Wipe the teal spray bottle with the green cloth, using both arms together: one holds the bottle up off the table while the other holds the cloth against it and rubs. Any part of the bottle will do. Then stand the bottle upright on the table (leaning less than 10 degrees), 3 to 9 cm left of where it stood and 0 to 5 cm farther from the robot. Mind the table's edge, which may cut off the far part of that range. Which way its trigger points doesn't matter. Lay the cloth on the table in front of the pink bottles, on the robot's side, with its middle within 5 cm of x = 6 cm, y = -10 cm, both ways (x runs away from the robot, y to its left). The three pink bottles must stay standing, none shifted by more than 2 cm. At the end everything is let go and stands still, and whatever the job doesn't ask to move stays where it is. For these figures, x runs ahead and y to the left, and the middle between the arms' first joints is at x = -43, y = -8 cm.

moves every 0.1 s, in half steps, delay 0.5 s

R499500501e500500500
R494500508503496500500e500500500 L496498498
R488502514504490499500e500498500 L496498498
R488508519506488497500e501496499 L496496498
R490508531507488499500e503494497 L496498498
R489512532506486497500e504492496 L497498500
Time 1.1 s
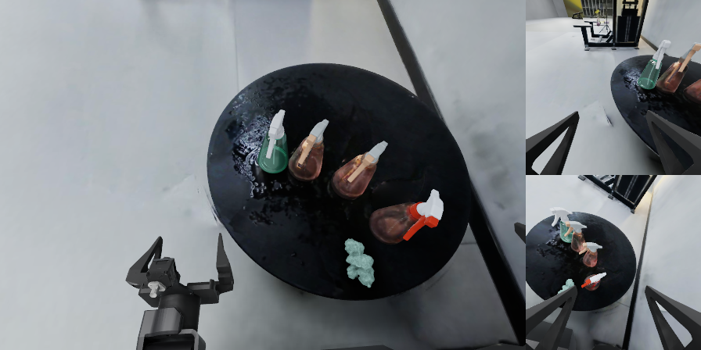C566 R580558271492562578584462539099e657534220 L472607271494534594600500506099e467620154

R486510535508484500500e504490496
R482514533508480503500e505488493
R480516532507478505500e506488492
R479518530504476510500e506490492
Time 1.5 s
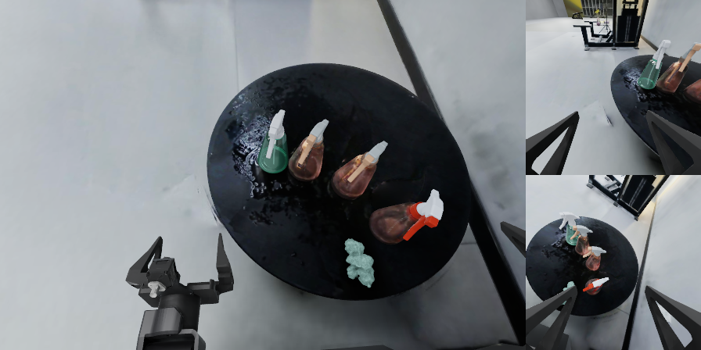C566 R576559273483559579580461546099e657534220 L472607271494534594600500506099e467620154

R478518526505476514500e506490492
R484514523505478517500e506488492
R482512516501478521500e506488492
R487506515500480524500e506488492
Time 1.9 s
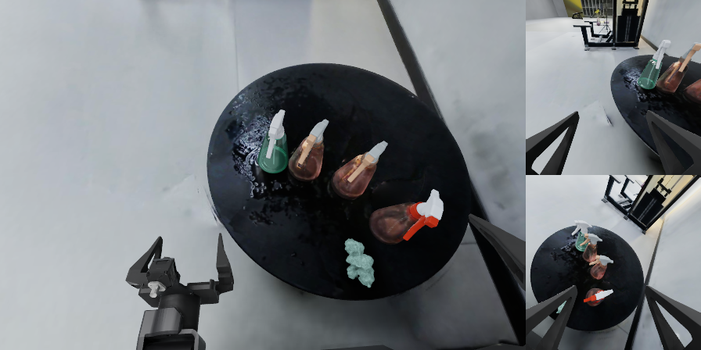C566 R569562278467554578571460558099e658532219 L472607271494534594600500506099e467620154

R491500514500482527500e506490492
R498496513500486530500e506490492
R504490513499488531500e506490492
R508486512499490531500e506490492
